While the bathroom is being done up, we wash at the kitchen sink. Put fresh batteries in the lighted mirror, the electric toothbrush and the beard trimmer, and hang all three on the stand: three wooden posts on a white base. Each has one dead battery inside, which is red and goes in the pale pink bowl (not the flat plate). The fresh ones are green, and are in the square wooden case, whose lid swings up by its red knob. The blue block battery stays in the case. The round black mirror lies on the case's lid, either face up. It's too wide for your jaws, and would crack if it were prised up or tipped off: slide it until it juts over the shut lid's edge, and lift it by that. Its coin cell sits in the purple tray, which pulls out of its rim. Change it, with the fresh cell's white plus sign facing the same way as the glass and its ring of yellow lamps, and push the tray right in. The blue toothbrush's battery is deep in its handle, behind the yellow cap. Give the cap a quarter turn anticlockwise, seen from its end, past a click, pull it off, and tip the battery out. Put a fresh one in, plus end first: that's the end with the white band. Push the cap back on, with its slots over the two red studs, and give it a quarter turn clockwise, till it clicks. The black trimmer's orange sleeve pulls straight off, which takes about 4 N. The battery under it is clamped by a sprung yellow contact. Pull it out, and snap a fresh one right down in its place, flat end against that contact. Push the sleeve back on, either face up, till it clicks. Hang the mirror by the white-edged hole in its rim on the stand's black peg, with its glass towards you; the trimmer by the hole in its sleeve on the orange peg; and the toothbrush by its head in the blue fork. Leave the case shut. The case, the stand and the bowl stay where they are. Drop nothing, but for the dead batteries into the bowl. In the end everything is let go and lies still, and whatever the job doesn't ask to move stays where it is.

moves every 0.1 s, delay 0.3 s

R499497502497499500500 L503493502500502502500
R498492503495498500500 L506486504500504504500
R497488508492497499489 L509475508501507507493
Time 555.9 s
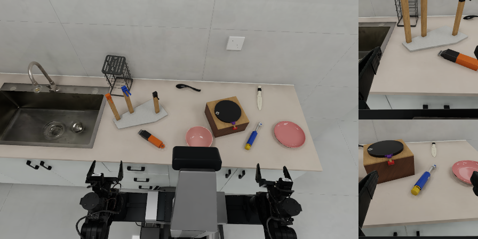C558 R600707323509500600600503491104 L428707326500502600600502500104

R496485511489496499489 L512468511501509509493
R496486511489496499494 L513471511500509508500
R495486514489496499491 L512472513501508508494
R495487518488496499491 L513471516501509509494
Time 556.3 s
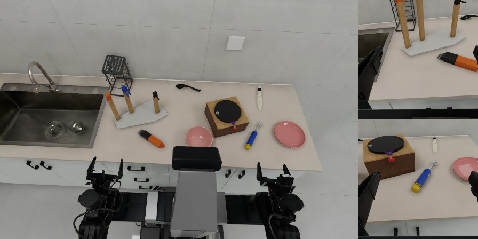C558 R600704325507510599600502493094 L432699329508502600599511492098

R497488520487497499495 L514470517501509509500
R496490522486496499491 L516471520501510508494
R495491524486496499491 L514472522502508509495
R494492526487496499495 L516473523502509509500
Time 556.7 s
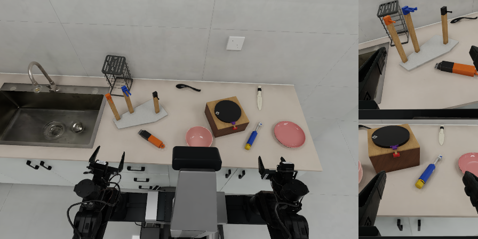C558 R598700331502526597600500498086 L437688334521502598595524479093

R492495528487495499491 L520475524503511509494
R492498530487496499491 L520477526503510509494
R491500531487495499495 L518479528502509508500
R493500520492496499500 L513487517502506505500
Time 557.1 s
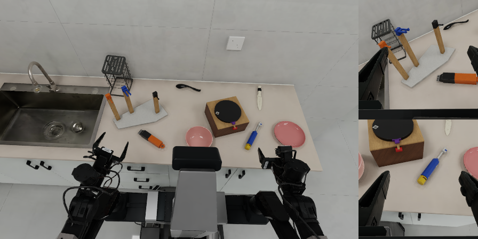C558 R597697340498542591600499503074 L443677342532502595588537469086

R493503521492497499491 L512489518503505505494
R491505525490497498491 L518487522504508507494
R490506533488496498495 L522486530503510508500
R493505522491497499500 L515491520502506505500
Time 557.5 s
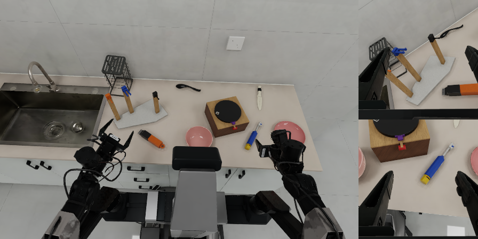C558 R594697348494554584600499507065 L449671350540501592581546464081

R492508522492497499492 L514493520502506504495
R489511526490496498492 L520492523504508506495
R487514532488495498495 L523492531505509508500
R491512523492496499500 L517497521503507505500
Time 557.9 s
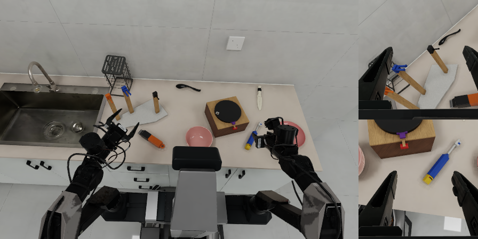C558 R592699357493564576599499510057 L455667359549502587572555458076

R491514521492497499491 L517498520503506504494
R489516524491497498492 L522498523505508506494
R486521530490496498495 L527499529505509507500
R490517521492497499500 L518502521502506505500
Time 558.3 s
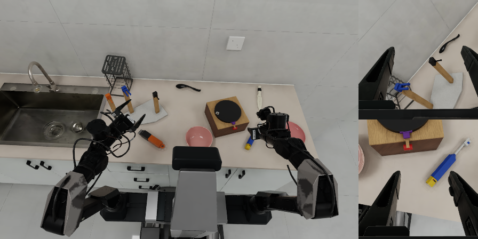C558 R589704366491574567599499515049 L462665368557502582563563455071

R490518518492497498492 L519502519503506504495
R488521520492496498493 L523502522506508505495
R486526525491495498500 L529507528506509506500
R490520517492497499500 L520508520503506505500
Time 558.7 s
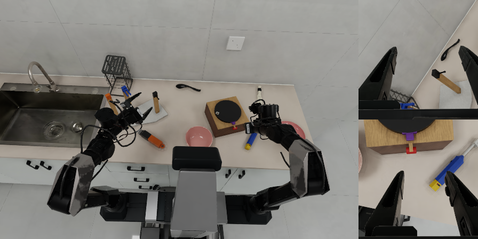C558 R586711375490581558598499518042 L470665377564502577554570454067

R490519514493497499493 L520508517504506504494
R489521515493497499493 L524508519506508505494
R487526518492496498500 L529513524506509506500
R490520512494497499500 L520512517503506504500
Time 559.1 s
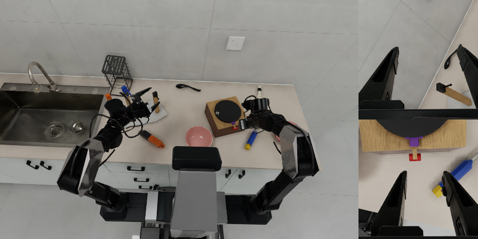C558 R583719382490587548598499522035 L478667385571501571544577455062

R492513508497498499500 L520512515504506503495
R494509506498499499500 L524513516506507504495
R493509507498498499500 L529519520506508505500
R495507505 L521516514503506503500
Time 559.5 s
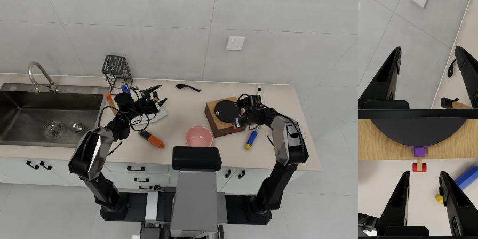C558 R580727386489591540597500525032 L487671392577501564535583457057

R496503503 L520515511504506502495
R497499501 L524517511507507503495
R497498501 L529524515507508504500
R497498501 L521520511503506503500
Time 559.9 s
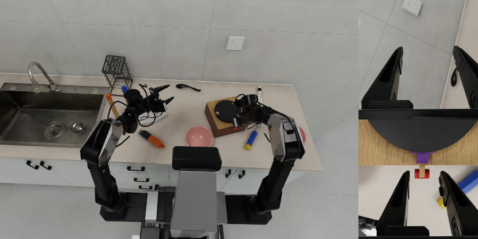C558 R579730388489592538597500526032 L495677398582501557527588460053

R497498501 L520519508504506503495
R498499501 L523520507507507503495
L527527509507508503500
L519523507503505503500
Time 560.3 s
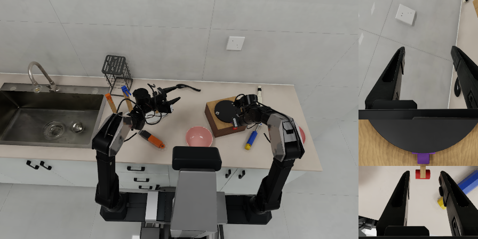C558 R579729388489592538596500526032 L503685403586501550519592465049

L518522505504505502495
L521522504507507502495
L526531504507508503500
L518526503503505502500
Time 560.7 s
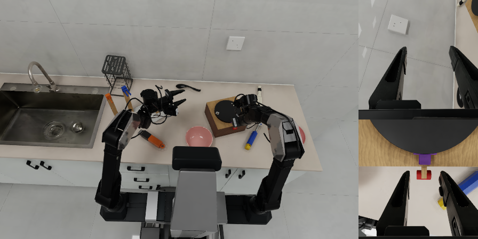C558 R578729388489592538596500527032 L511693406590501544513595471044

L517523501504505501500
L519523500507507502500
L523532499507508502500
L517526499503505502500
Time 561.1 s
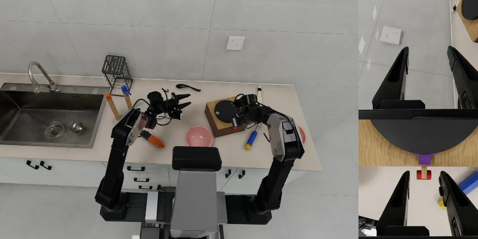C558 R578729388489592538596500527032 L518703407593501537508597477042

L516526497504505502492
L517526496507506501492
L520532495507507501500
L515529496503505502500
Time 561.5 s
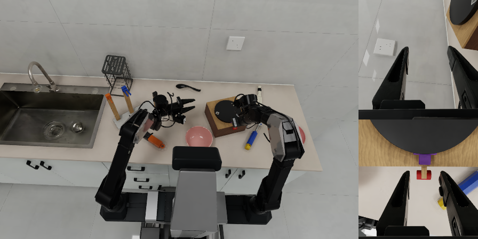C558 R578729388489592538596500527032 L524713407596501529504599484039

L513523495503504501500
L512518494505505500500
L512519493505505500500
L510520494503504501500
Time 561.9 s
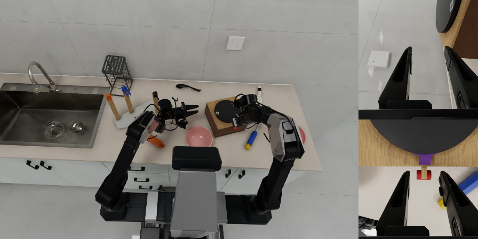C558 R578729388489592538596500527032 L529723406597501523501600490035

L508515495503503500500
L507509496503502500500
L506508496502502500495
L505507496501502500495
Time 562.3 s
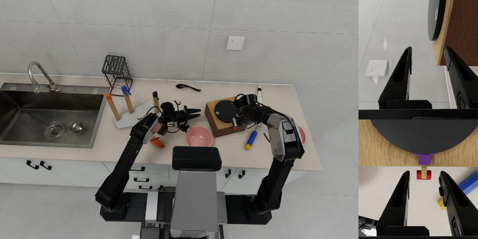C558 R578729388489592538596500527032 L533730405598501518500600495035

L505506496502502500500
L505507496502502500500
L505507495502503500500
L504505496
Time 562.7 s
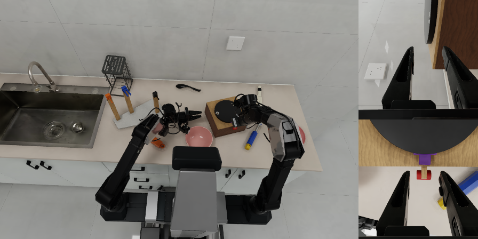C558 R578729388489592538596500527032 L534733404599501517500600497030

L503502497
L503500498
L503499498
L502500498
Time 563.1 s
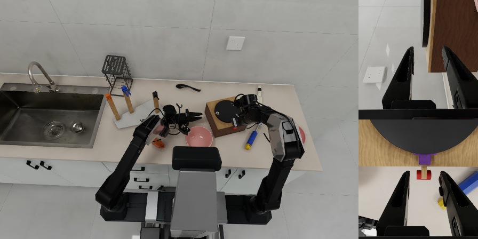C558 R578729388489592538596500527032 L534735403599501515499600498030

L502500498
L501500498
hold
hold
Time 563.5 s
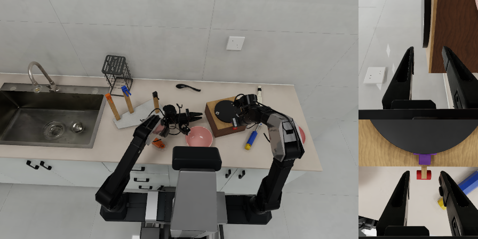C558 R578729388489592538596500527032 L535735403599501515500600499030

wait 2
R500503501
R500506502499501501500
R500510504
R500513504
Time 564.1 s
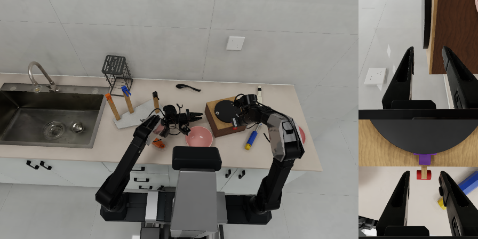C558 R578729388489591539596500527032 L535735403599500514500600499030

R499512504
R499508501
R500508501
R500508501
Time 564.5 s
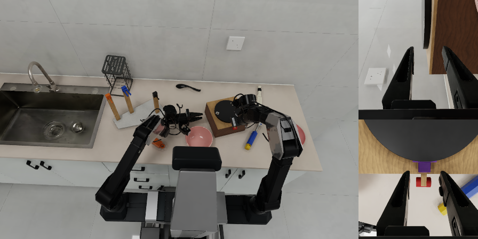C558 R578732391489591539596500527032 L535735403599500514500600499030

R499510501
R500507500
R500506500
R500505500
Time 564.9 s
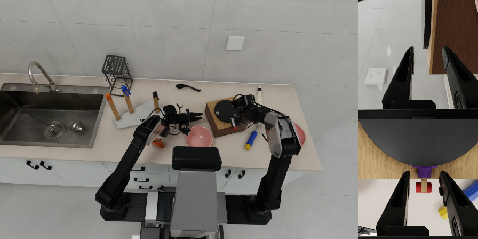C558 R578734392489591539596500527032 L535735403599500514500600499030

R500505500
R501504499
R501503499499501500468
R500502499499501500468
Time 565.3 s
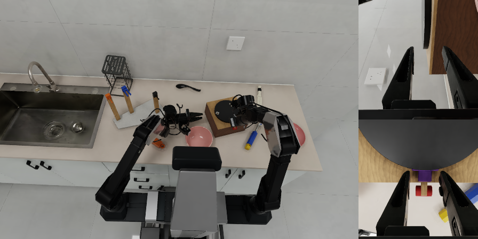C558 R578736392489591539596500527032 L535735403599500514500600499030

R500502499499501501482
R501501499499501501485
R501502499499500500485
R500501499500500500485
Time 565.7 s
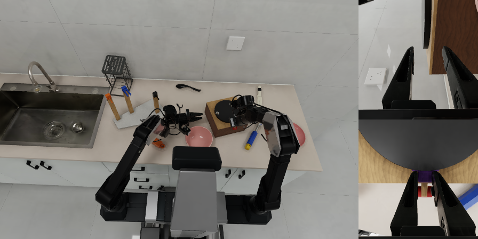C558 R578736392489591539596500526015 L535735403599500514500600499030

hold
hold
hold
hold
hold
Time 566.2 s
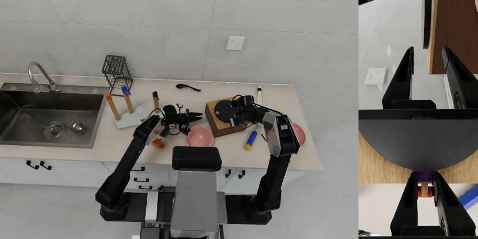C558 R577736392489591539597500526015 L535735403599500514500600499030

hold
R501500500499498500490
R502500500499497500490
R503500501500493500490
R503500502500490500490
R503500502500488500490
R503500503500487500490
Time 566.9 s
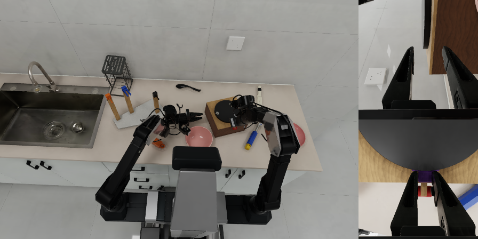C558 R578736392487591538595500531015 L535735403599500514500600499030

R503500503500487500490
R503500504500488500490
R503500504500488500490
R503500505500487500490
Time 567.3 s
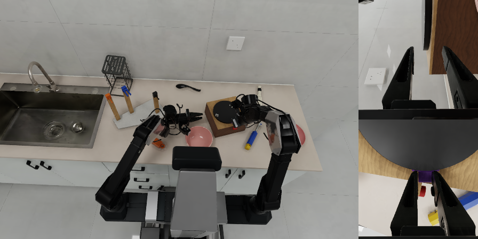C558 R579736392481591536588500547015 L535735403599500514500600499030

R502500505500487500490
R502500505500487500490
R502500506500487500490
R502500506500488500490
